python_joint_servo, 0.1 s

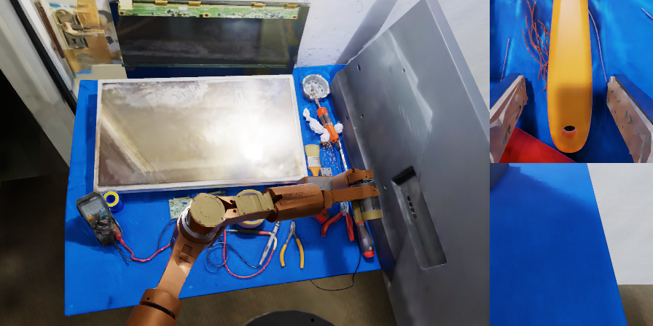R joints 76 -92 -69 -115 23 30 -8, 418 -466 95, 92 -2 -38, -1 -100 2, 84. L joints 6 109 4 -53 -70 70 -83, 455 -107 20, 21 -3 -98, -14 -99 0, 37. Camera 184 242 977, 37 -16 -92, -19 -98 9
right.servo_j([1.325, -1.601, -1.206, -2.008, 0.408, 0.516, -0.140])
right.gripper.move(0.084)
left.servo_j([0.096, 1.901, 0.077, -0.928, -1.222, 1.219, -1.446])
left.gripper.move(0.037)

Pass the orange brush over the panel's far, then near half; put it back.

left.servo_j([0.101, 1.905, 0.084, -0.921, -1.218, 1.213, -1.446])
left.gripper.move(0.038)
